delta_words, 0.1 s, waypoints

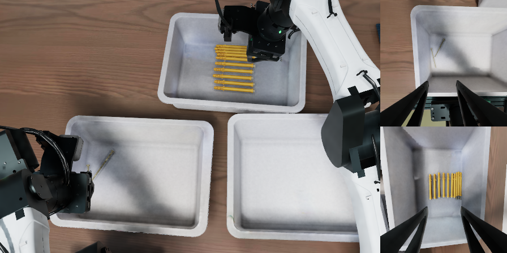R 65 738 483, -31 94 14, 13 -11 99, 58. L -280 719 181, 4 95 32, 100 -1 -8, 49. Camera 873, -9 92 38, 100 10 0

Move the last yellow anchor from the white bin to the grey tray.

done
